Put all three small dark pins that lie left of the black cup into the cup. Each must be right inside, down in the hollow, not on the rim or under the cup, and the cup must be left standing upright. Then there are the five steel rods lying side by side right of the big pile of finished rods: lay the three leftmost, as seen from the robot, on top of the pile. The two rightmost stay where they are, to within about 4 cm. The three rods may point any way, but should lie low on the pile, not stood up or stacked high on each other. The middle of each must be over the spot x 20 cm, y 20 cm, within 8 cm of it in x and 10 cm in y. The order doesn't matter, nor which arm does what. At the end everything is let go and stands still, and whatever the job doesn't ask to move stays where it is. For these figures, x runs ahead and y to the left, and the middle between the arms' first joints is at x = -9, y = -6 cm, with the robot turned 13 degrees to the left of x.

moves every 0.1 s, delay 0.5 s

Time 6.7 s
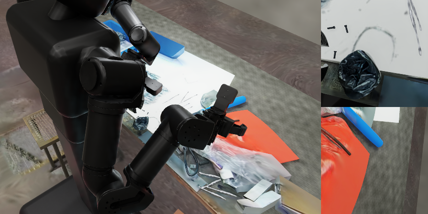C545 R563691424547559566581501442094e468677349 L477722468500600500437500422026e447629529

hold
L500503500
L500506501
L500508501
L500508501
L500508500
L499508500
L499509500
L499509500
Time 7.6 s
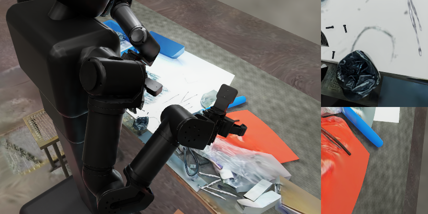C545 R563691424547559566581501442094e468677349 L477723468500600500437500422026e446631529

L499508500
L498508500
L499509500
L499509500
L499508500
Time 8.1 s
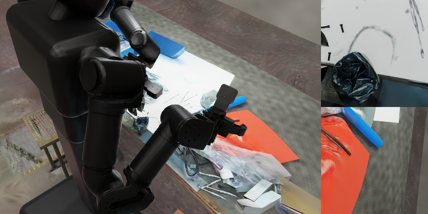C545 R563691424547559566581501442094e468677349 L477727468500600500438500422026e446633528

L499506499
L499505499
L499505499e497507499
L499505499e497506500
L500504499
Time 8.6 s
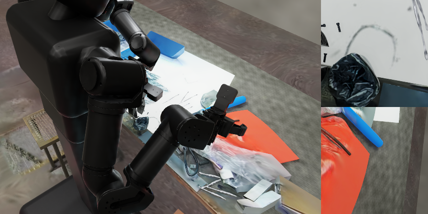C545 R563691424547559566581501442094e468677349 L477731469500600500438500422026e445636528

L501503500
L500503499
L500500500
hold
L500499500
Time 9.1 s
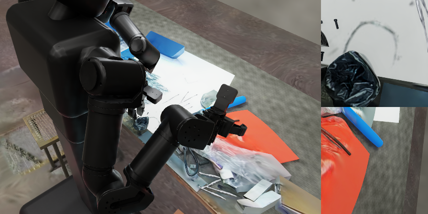C545 R563691424547559566581501442094e468677349 L477733468499600500437500422026e445638527

hold
L500500500500500500475
L500500500500500500475
L499500499500500500483
L499500499500500500490
L499500500500500500490
L499500500500501500490
L499493499
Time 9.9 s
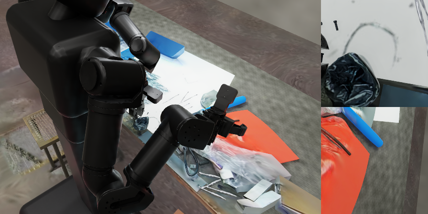C545 R563691424547559566581501442094e468677349 L477733469500600500438500422015e445638527

L499486499
L501473500
L501464501
L503476501
L503492501
hold
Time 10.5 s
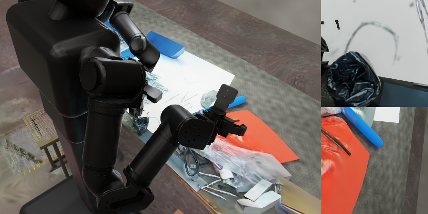C545 R563691424547559566581501442094e468677349 L476732468499600500437500422012e445637527

hold
L503499488500496500490
L505498478500492500490
L504499481500494500490
L503502487500496500490
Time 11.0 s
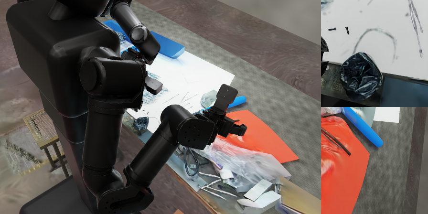C545 R563691424547559566581501442094e468677349 L477722468500600500437500422012e446630529

L503504487500496500490
L502505487500496500490e502514492
L501505489500497500490e501515494
L501503490499497501490
L501504494
L501506498
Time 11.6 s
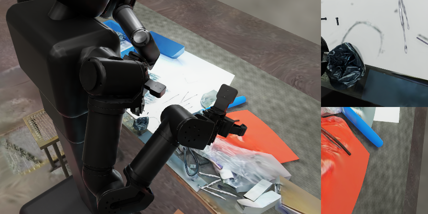C545 R563691424547559566581501442094e468677349 L479721461500600500445500416012e449631526

L500508498
L500508498e497513497
L499506499e496513498
L499503499
L501501500
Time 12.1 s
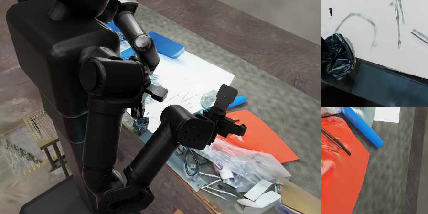C545 R563691424547559566581501442094e468677349 L480723457500600500449500414012e450635523

hold
hold
hold
hold
L500500500500500500514
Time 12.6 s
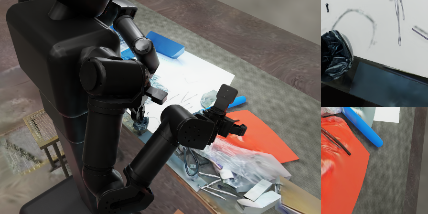C545 R563691424547559566581501442094e468677349 L479726456499600500449499414012e449639522

L500500500500500500508
L500500500500500500506
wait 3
L502489513
L504478525
L507483532
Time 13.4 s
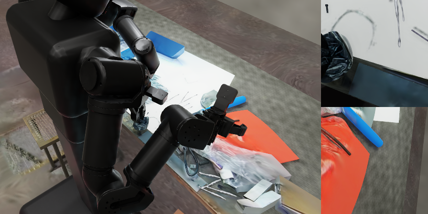C545 R563691424547559566581501442094e468677349 L480726456499600500449500414019e449639523

L506494528500501499500
L504500524
L504500519
L503500516
L502500511
L502500508
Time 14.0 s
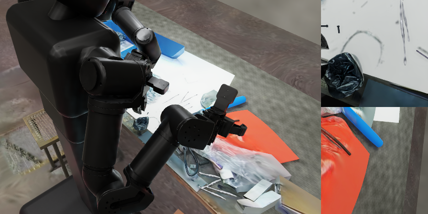C545 R563691424547559566581501442094e468677349 L481721465500600500448500414019e446634527

L502501508
L501501509
L501501508
L501501507
L501501507e499492503
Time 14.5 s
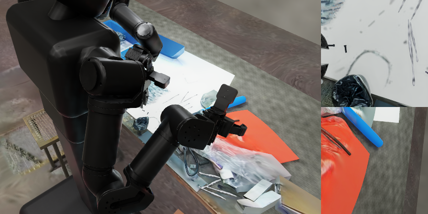C545 R563691424547559566581501442094e468677349 L482721473500600500448500415019e443634530

L500501505e501491503
L500500504
hold
hold
hold
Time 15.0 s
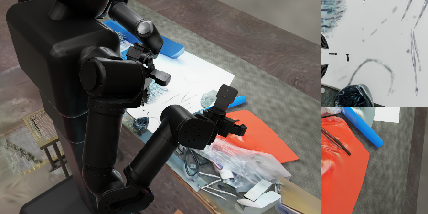C545 R563691424547559566581501442094e468677349 L483722477500600500448500415019e442634531

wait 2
L499512500500499500500
L499524499500498500500
L497527498
L498522498
L499515498
L499511499
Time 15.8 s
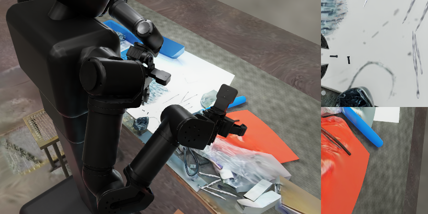C545 R563691424547559566581501442094e468677349 L484722478500600500448500414019e442632532

L500505499500500500482
L500502499500500500482e502497500
L500501498500500500488
hold
hold
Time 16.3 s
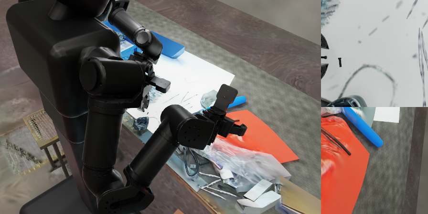C545 R563691424547559566581501442094e468677349 L483732478500600500450500414019e441638530

hold
L499493499
L499486499
L501473501
L502463501
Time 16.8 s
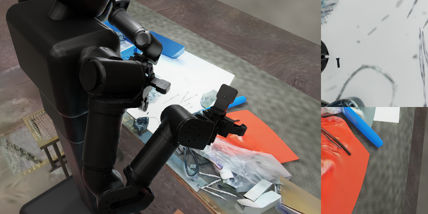C545 R563691424547559566581501442094e468677349 L483733478500600500450500413003e441637530

L504475502
L503491502
hold
hold
hold
L499499489500492500499
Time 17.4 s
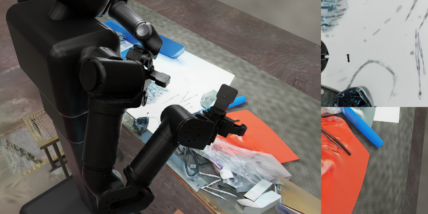C545 R563691424547559566581501442094e468677349 L483723477500600500450500413003e442632532

L499499476500485500499
L497500469500483501499
L496500467500483501499
L496500467500483500499
L496501469499484500499
L495501478499490501499
L497503482499495501499
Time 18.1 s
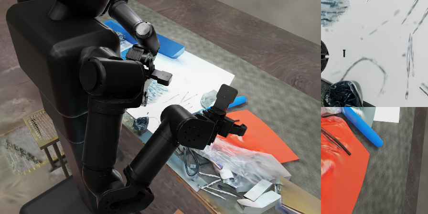C545 R563691424547559566581501442094e468677349 L483721472501600500463501407003e442632531

L499505483499496500499e510498493
L498505484499496500499e510496493
L498504490
L499503493500499500499
L499505496
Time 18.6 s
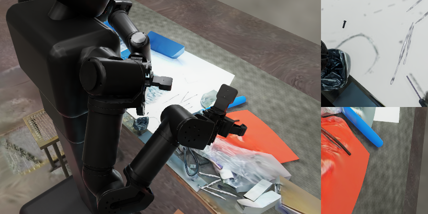C545 R563691424547559566581501442094e468677349 L482721459500600501488501401003e444637528

L500507498e505497497
L500508498e506496496
L501507500
L501507500
L500505499
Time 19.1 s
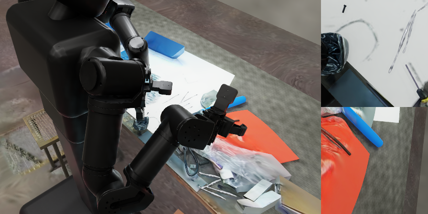C545 R563691424547559566581501442094e468677349 L482723454500600500492500400003e447637526

L500502499
hold
hold
L501501499500500500514
L501501499500500500508
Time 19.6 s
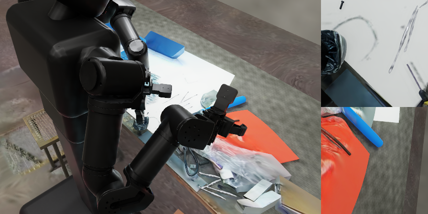C545 R563691424547559566581501442094e468677349 L482726453500600500492500400003e448637525

L500500499500500500506
hold
hold
hold
L500492500500494500500
L500483501500489500500
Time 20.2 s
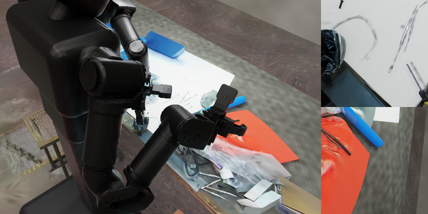C545 R563691424547559566581501442094e468677349 L482726453500600500492500400010e448637525

L502484505500484500507
L504488509499481500507
L503494512499479500505e490495511
L504497513500479500500e492493509
L504499515500480500500
L503500515500480500500
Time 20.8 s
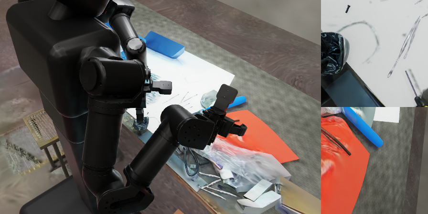C545 R563691424547559566581501442094e468677349 L482723454500600501504501400011e446637526

L503500514500480500500
L503500513499480500500e495495506
L504501514499479500500e497492505
L505500517501480500500
L502501509500488500500
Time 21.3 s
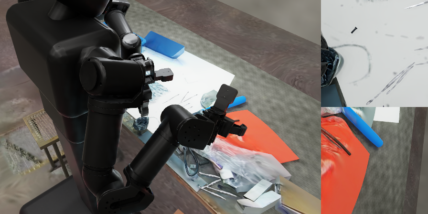C545 R563691424547559566581501442094e468677349 L484721460500600500539500408016e441636531

L501501506500490500500
L502501508500488500500e501494501
L503501509500488500500e502493502
L502500507500493500500
L501500504500494500500
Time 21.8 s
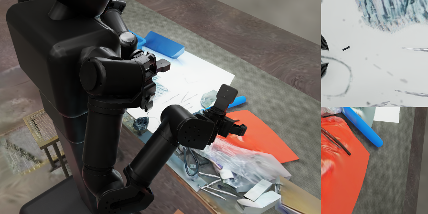C545 R563691424547559566581501442094e468677349 L487721467500600500568500427016e438636533

L502500506500491500500
L502500506500490500500
L502501506500491500500
L501501503499495500500
Le501496501
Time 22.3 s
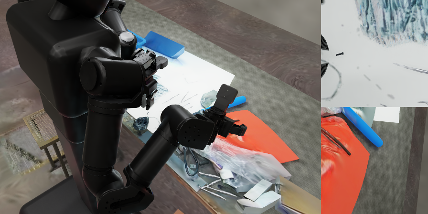C545 R563691424547559566581501442094e468677349 L487721470500600500580500440016e437635534

Le502495501
hold
hold
hold
L500511499
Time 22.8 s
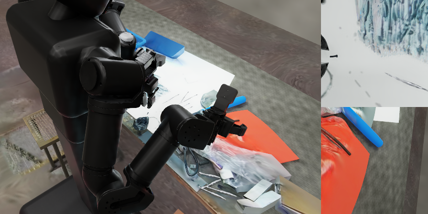C545 R563691424547559566581501442094e468677349 L488722473500600500587500450016e436637534

L500523499
L499527500
L499523501
L500516501
L500511501
L500506500501500500485
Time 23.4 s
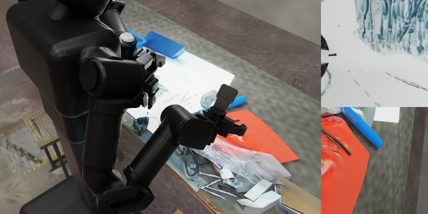C545 R563691424547559566581501442094e468677349 L489724472501600500587499451016e437636533

L500502500501500500485
L500501500500500500490
hold
hold
hold
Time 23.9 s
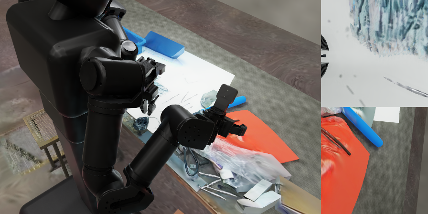C545 R563691424547559566581501442094e468677349 L488733472500600500587500451014e437640532

L500494502
L500486501
L501472500
L502463500
L503474501
L502490500
hold
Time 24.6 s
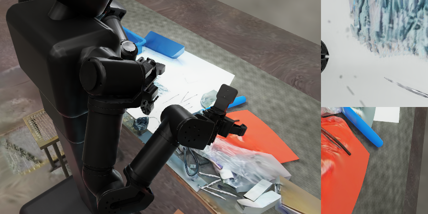C545 R563691424547559566581501442094e468677349 L488732472500600500587500451003e437640532

hold
L495499489500507501499
L492498478500514501499
L490498470500519500499
L491498473500518499499
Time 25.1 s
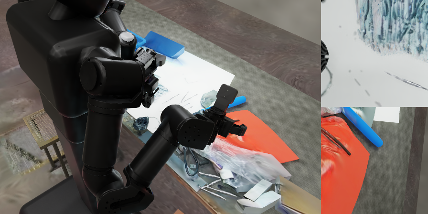C545 R563691424547559566581501442094e468677349 L489722472501600500587500451003e437635533

L493499482501512500499
L496502487501508500499
L496505487500507500499
L496506488500506500499
L497505490500505500499
L498503493500504500499
